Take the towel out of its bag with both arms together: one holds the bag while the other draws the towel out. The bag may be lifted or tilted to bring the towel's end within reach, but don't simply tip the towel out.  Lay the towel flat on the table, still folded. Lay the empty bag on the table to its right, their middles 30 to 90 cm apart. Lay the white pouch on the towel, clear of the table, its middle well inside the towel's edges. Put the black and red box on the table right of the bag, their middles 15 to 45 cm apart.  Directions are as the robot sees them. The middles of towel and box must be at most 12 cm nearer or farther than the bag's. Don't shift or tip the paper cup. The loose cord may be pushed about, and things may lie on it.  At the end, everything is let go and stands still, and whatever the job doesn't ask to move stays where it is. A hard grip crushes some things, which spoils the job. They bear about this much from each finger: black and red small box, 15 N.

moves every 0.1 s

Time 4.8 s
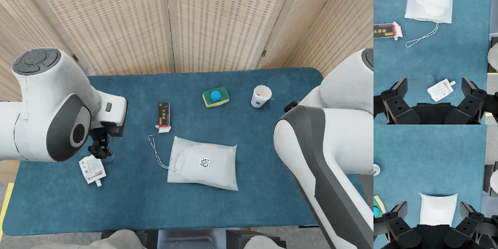C566 R568641302500600502496502400085e562561181 L444646305500600498496498400085e437560188

R498514505495510505460 L504511500495491496460
R497528510490521509460 L508522499489481492460
R497538516487524511460 L510530502486478489460
R497535518488523511467 L509527504487479490469
R495530514488524511476 L510523502488479490478
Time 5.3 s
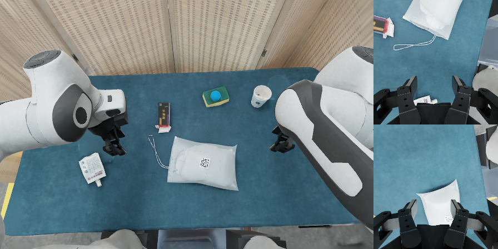C566 R566656306481597488462481410050e563554202 L448657304519597482527477407051e438555203

R496531514488524511485 L510524500487478490487
R496533516488524511494 L510526501487478489495
R496534516489524511500 L510526502487479490500
R496533515489524511500 L510526503488478490500
R496533515488523511500 L510525503488478490500
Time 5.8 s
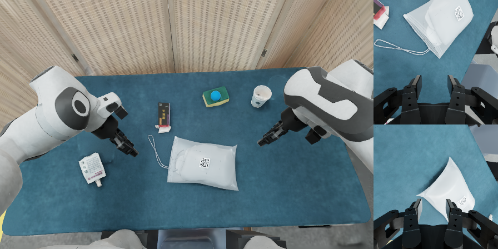C566 R564672312458589482436456437039e567552225 L453670304542586473552452429042e437552219

R495533516488523511500 L510526503488478489500
R496533516488524511500 L510527502487479490500
R497532515489524511500 L510527502487479490500
R496533514489524511500 L510526503488478490500
R495533512491517510500 L509526503488478490500
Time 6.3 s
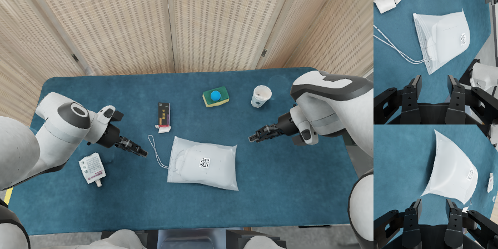C566 R562691319433573488429432484039e572559249 L458684305570568478562427472042e435553238

R493532509494510508500 L509526502488478490500
R492530505497504507500 L506516502493488494500
R490529503500502506500 L502504502499496498500
R495518500500500504500 L500496503
R499506502 L500498500
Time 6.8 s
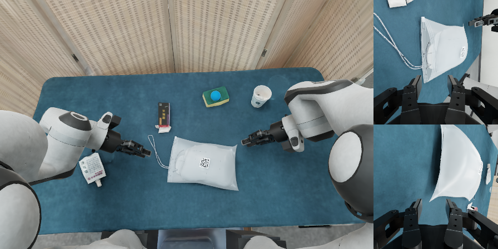C566 R558704320425565489435424491039e575566263 L460689305577561484560421487042e434555246

R501496503 L500502498
R500497501
R500501498
hold
hold
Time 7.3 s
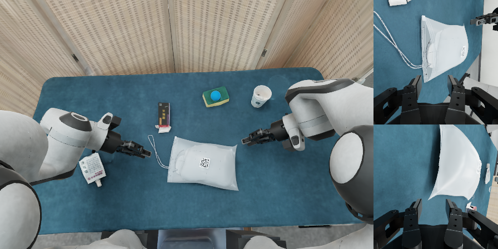C566 R558703321425565489435424491039e576566263 L460689305577561484560421487042e434555246

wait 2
R494511500500500502500
R488522499499500505500
R486522499499501506500
R490514500500501504500
R490499501
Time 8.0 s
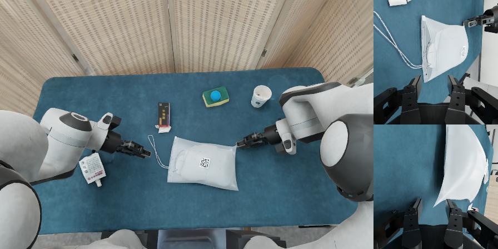C566 R553711320421561489440420492039e577571269 L460689305577561484560421487042e434555246

R486497499501500501500
R483499497
R484500498500500501500
R485499498
R485499498
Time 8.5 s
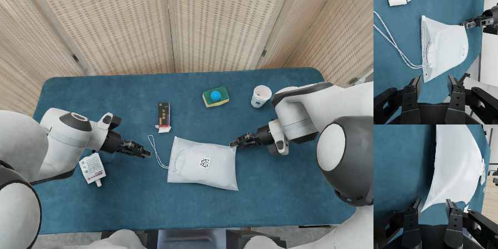C566 R546711319420559488442419492039e575571269 L460689305577561484560421487042e434555246

R490500498500501500460
R496499499500501500460
R500498499500500500464
R502500499501500499468
R501500499501499499470
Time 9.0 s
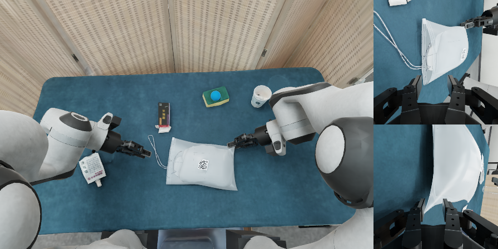C566 R544710319420559489442419492028e574570269 L460689305577561484560421487042e434555246

R501501499500500499472
R501501499500500500472
R501501499500500500472
hold
hold
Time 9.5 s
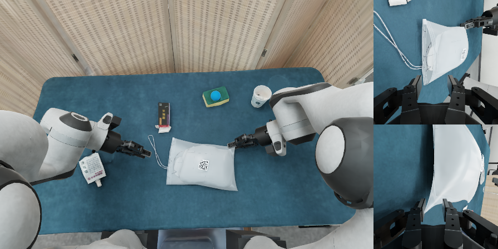C566 R544710319420559489442419492028e574570268 L460689305577561484560421487042e434555246

R512494499497502502490
R524488497494504504490
R534483497493505506490 L508506499499500498500
R534483497493505506474 L515513497499499495500
R527480497495503508476 L520518497499499494500
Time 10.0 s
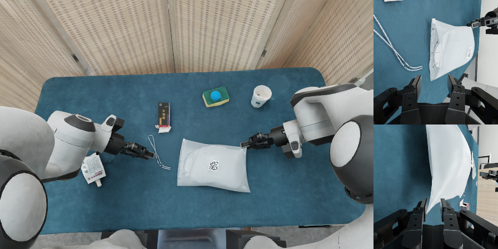C566 R556704317415551490448415504021e580570266 L464693304580558483557419489042e435557250

R525476497498501510478 L519518498499498494500
R517470498499501508480 L518514499499498494500
R508468499500501505482 L519514498500498494500
R492467501500500501484 L518516497500498494500
R488469501499500499486 L519515498499498494500
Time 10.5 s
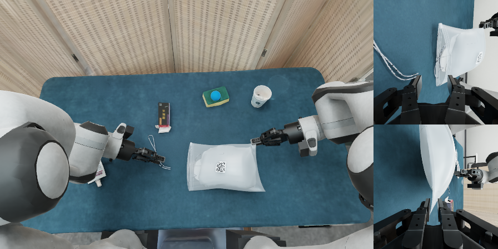C566 R561690317411544490455411505012e582566261 L473701302586549485549413492042e436562262

R489475500499500498487 L519516498499498494500
R491478500499500498488 L518515499499498494500
R495487500499500499488 L511509499500499496500
R498494500 L504502501
L499497503
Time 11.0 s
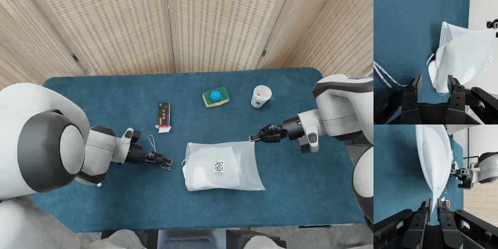C566 R558683317412547490453412506010e578562255 L479706301589544485543410493042e436567270

L500497501
hold
hold
hold
hold
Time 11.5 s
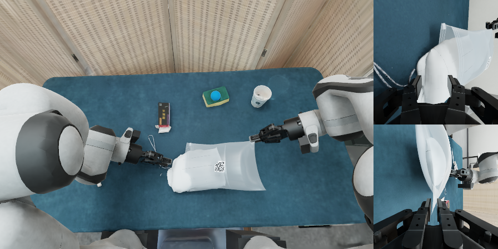C566 R558683317412546490453412506010e579562255 L479706302589543486543410493042e436566270

hold
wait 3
L496502495500502500500
L492504490500503500500
L489505487500504500500
L490505488500504500500
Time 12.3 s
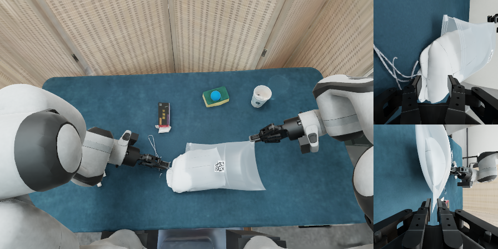C566 R558683317412546490453412506010e579562255 L476707298588544483543410492042e435567270

L499505493500503500500
L507506496
L513505497
L515504497
L515502497
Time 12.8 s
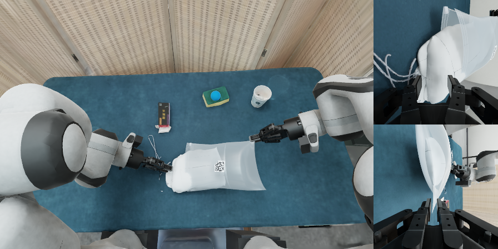C566 R558683317412546490453412506010e579562255 L480708295588543481542410491042e437568271

L515501497
L515501497
L515501497
L509501498500500500460
L504501499500500500460
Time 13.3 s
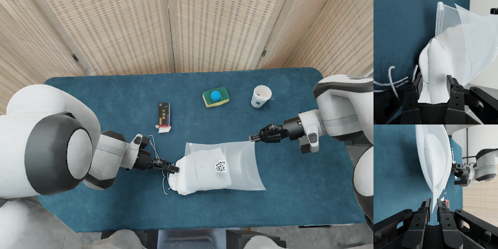C566 R558683317412546490453412506010e579562255 L486708294588543481542410491035e439567271

L500500500500500500461
L500500500501500500470
L500500500501500500479
L500500500500500500488
L500500500500500501490
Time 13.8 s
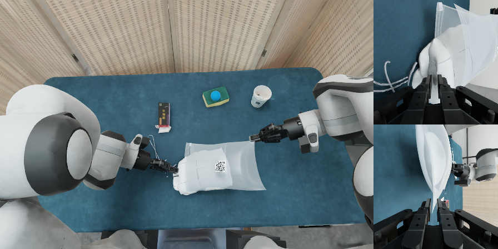C566 R558683317412546490453412506010e579562255 L486708294588543481542410491010e439567271

L500500500500500501490
L500500500500500500490
hold
hold
hold
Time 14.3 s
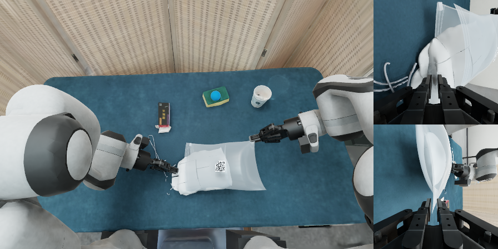C566 R558683317412546490453412506010e579562255 L486708294588544481543410491010e439567271

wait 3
L490497501
L480494502
L469491502
L467491502
L462494502
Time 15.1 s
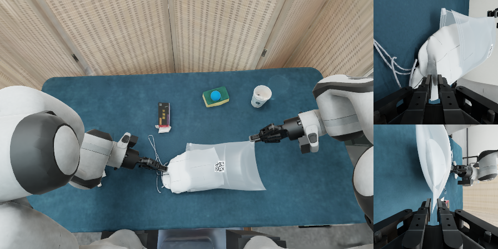C566 R558683317412546490453412506010e579562255 L476706295588544482543410491010e435566269

L456496503
L450496504
L449497505
R507507500 L455498505
R514514501500500499490 L460499504
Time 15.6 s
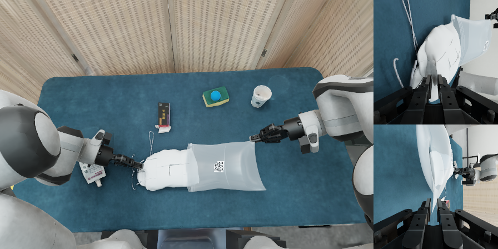C566 R559684317412546490453412506010e579563256 L450705298588544482543410491010e426568270

R519520502501499498490 L469501502
R519519504 L474501501
R518517504501499498490 L487501500
R519518503500499498490 L496500500
R520519502500499497490
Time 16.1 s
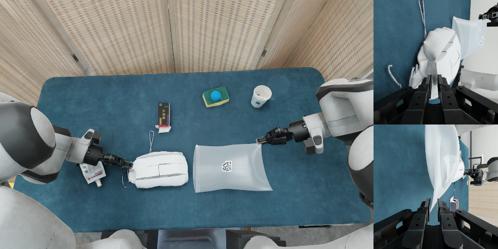C566 R568693318413548488451413505012e583568263 L441705299588543481542410491010e422570272

R520519503
R520519504501500497490
R520519504
R518519503501499497490
R516518503
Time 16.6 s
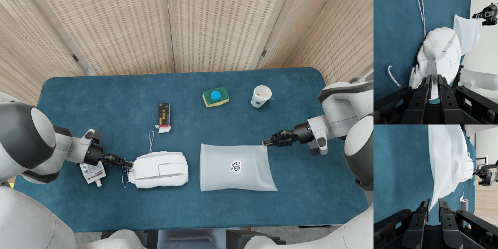C566 R577702318415551488448415504014e587573268 L442705298588543481542410491010e422570272

R513517503500499496490
R511517502500500495490
R508516502500500494490
R506516502500500494490
R504511501500501496490
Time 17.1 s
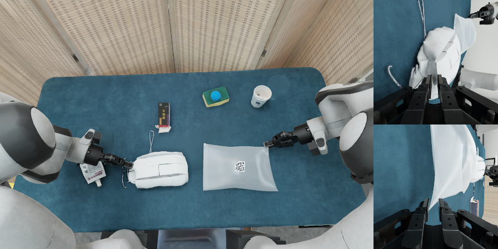C566 R580708319418556487443418503015e588576271 L442705298588543481542410491010e423570272

R503506501
R502502501
R501502502
R501502502
hold
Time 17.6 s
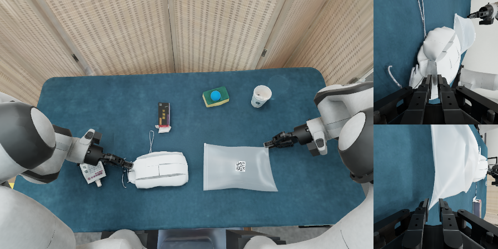C566 R581709319419558487442419504016e588576271 L442705298588543481542410491010e423570272

hold
hold
hold
R500499500500500500524 L500499500500500500532
R500498500500500500524 L500499500500500500532
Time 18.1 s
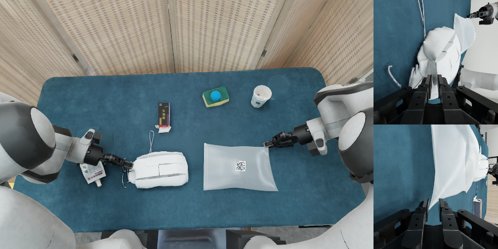C566 R581710319420558488441419504020e588576271 L442705298588543481542410491015e423570272

R500498499500499500524 L500499500500500500531
R497495498500499501515 L500500500500500500523
R509492500504498497507 L489497502501500503515
R521489502508497492500 L479494505501500506506
R516479502510492493500 L473487504499499510500
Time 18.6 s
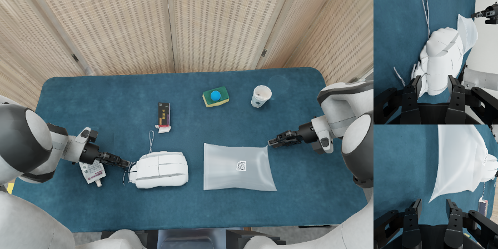C566 R587708321425566490434425494040e586573268 L436704300585549481548413491042e423567268

R501472501510487496500 L475484501497498511500
R481464505510479500500 L480479493491495517500
R471457506511474502500 L483474487486492521500
R465458507510472504528 L485474485485492523500
R467465508510473503528 L484480485484492523500
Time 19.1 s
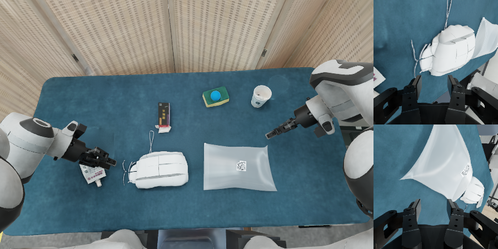C566 R576690325433570475446431452047e579566261 L426692296567571478574434514042e428556247

R463480508510473503525 L482492485483492523500
R460489509510472503516 L483497486484492523500
R456496509510472503508 L483499486485491522500
R457498511510473502500 L483500486485491522500
R458498512511473502500 L483505486485492521500
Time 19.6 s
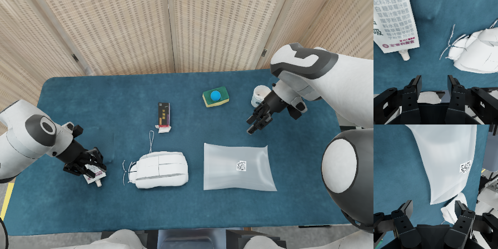C566 R557686330445574461478442422068e572566262 L417691289543583465587471539042e430553235

R458498511511473502500 L482509486486494520500
R458498511510473503500 L480519485490495515500
R459499511510473502500 L478526485493496511500
R460499512510472502500 L486519490496498505500
R459499512510472502500 L495506497
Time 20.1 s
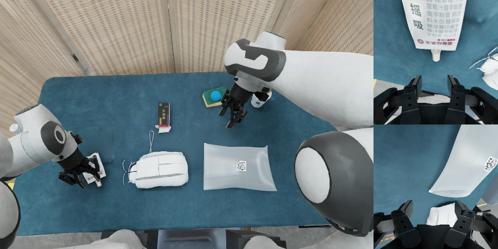C566 R532686338466583455529463411068e563568266 L408700282525585453587501549042e429555243

R459499512510473502500 L501496503
R460500513510473502500 L501497500
R459499512510473501500
R459498512510473501500
R460499513511473501500
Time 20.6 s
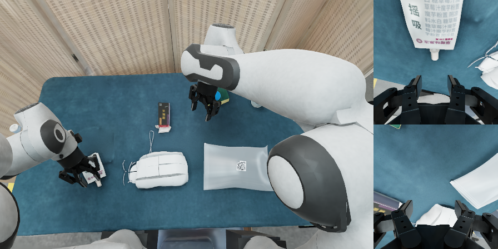C566 R511687344483590460567481428068e555571270 L409699282525585453587501549042e430555242

R461499512511473501500
R461500513510473501500
R460501513510473501500
R463505513510475501500
R465508512509477501500
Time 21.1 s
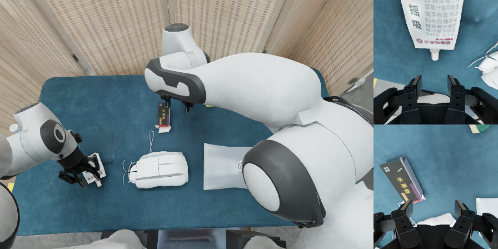C566 R487688352496597477596497471068e546576273 L409699282525585453587501549042e430555242

R469516510507480501500
R472520511506484500500
R475525510506485500500
R474524510507484500500
R486513505503491500500
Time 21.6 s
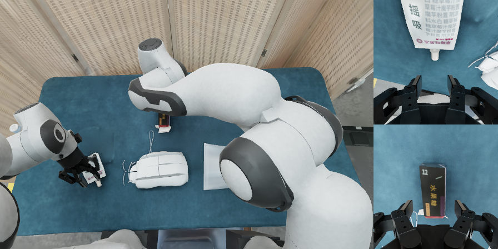C566 R472698357499599489600501500068e539584278 L409699282525585453587501549042e430555242

R499503502
R508496501
R505496499
R502499496
R503499497
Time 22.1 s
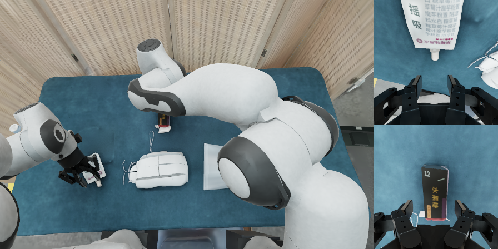C566 R472699357499599489600501502068e539585279 L409699282526585453587500549042e430555242

R503499499
hold
hold
hold
R500512500 L500513500
R501524501500499500500 L501525499
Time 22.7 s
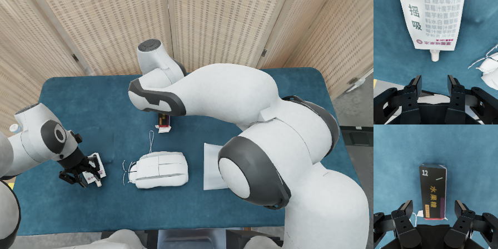C566 R472701357500599488600500502068e539586279 L409701282526585453587501549042e429555244

R500534502 L502534498
R500534503501498500500 L502532499501501500500
R499523502 L501523501
R499516502 L501517500
R499507502501500499481 L501509500500500499460
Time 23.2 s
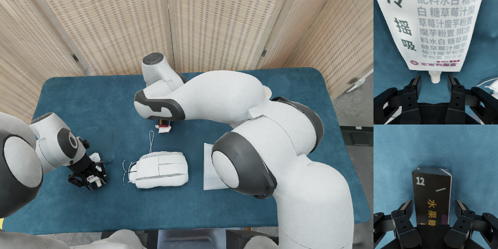C566 R473714357500599489600500503066e537592283 L409714281525585453588500548040e429560256

R499502502501500499481 L501503501500500500460
R499499502500500500485 L500499502500499500461
R500500501500500500493 L501499500500499500470
L501499500500500500479
L501500500500500500485
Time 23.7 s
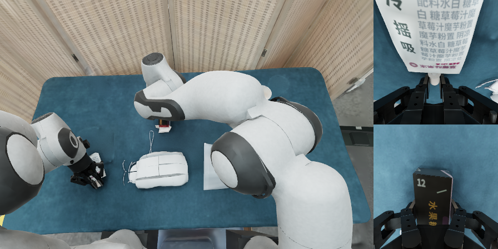C566 R473714357500599489600500503049e537592283 L409714282525585453588500548016e428560257

L500500500500500500485
L500500500500500500485
hold
R501498501500500509500 L504487500
R503496501499500518500 L508474499500502500490
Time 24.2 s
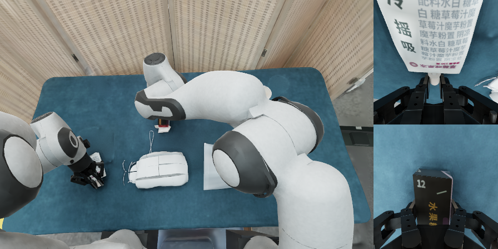C566 R472714358493599489600508503049e539592283 L410711282525585453588500547016e429559255

R508494499499500523500 L511465499
R509494497499500522500 L511467499500502500490
R502494495499500523500 L509471499
R502494496499499525500 L509470499500502500490
R506495499499499526500 L506481499
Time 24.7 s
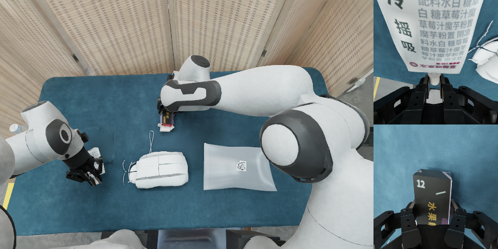C566 R475711358454588488588547503049e561590287 L415695282524585453590499544016e431554237

R506495499499500525500 L503494499
R503487498499500521500 L500504500
R500478497500500517500 L499502501
R501472498500500514500 L500498502
R502474497499500514500
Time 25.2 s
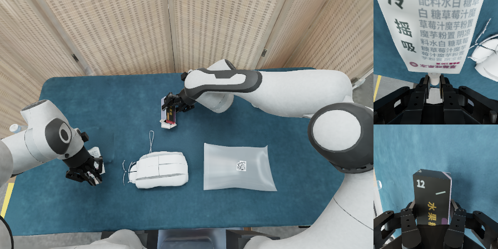C566 R477702358428568487568573502049e581596289 L415695281524585453590500544016e431553236

R502487498499500509500
R500497498500500504500
R496501497
R496499498
hold
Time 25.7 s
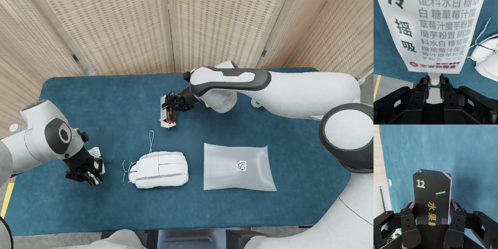C566 R477700358424564487564577502049e585598288 L415695281524585453590500544016e431553235

R502500499
R499500498
R499500499
hold
hold
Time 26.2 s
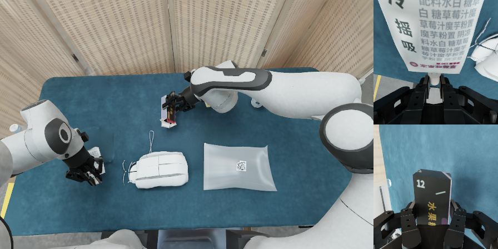C566 R478700358424564487564577502049e586597288 L415695281524585453590500544016e432553235

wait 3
R505494498 L521500499500504500490
R511489496 L543500498500508500490
R521479493 L558499498500510501490
R526474491 L553499500500509501490
R530473489 L548499500500509501490
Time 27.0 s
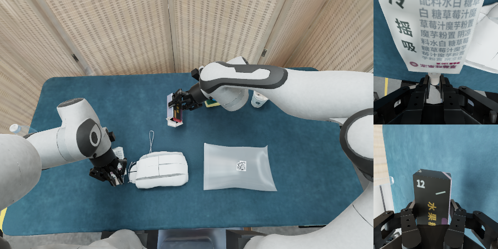C566 R486692355424564487564577502049e591590282 L437694281516585449595500530016e436553232

R530475488500499500500 L550500499500509501490
R539484485 L553499498500510501490
R547490484 L551499499501509500490
R556497481 L546501500501508500490
R557498480500499501500 L543503500500508500490
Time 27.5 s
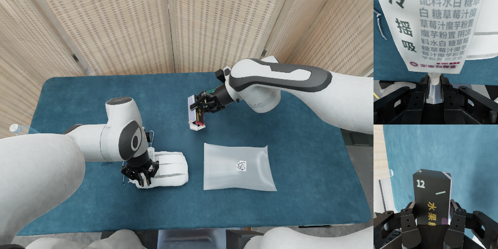C566 R510686348424564486564577502049e601581268 L462694280507585448599500513016e441553233

R556498480 L529509500499505500490
R556498481 L518513502
R557498481500499500500 L509516502
R557499480 L511516500500501500490
R557499480 L509509500501501501527
